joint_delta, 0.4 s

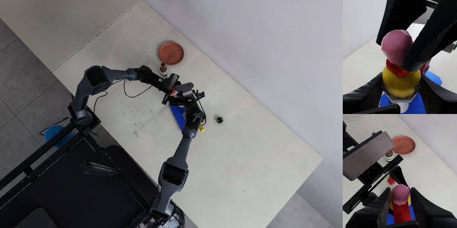R joints 26 116 -95 40 42 -58, 437 17 197, 34 63 -69, 88 -47 1, 35. L joints -14 123 -70 80 -49 -48, 436 21 132, 35 -86 -38, -93 -38 -1, 56. Camera 105 -255 1337, 18 20 -96, 73 -68 0

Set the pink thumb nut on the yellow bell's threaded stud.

R458590343540706351499 L500500500500500500459
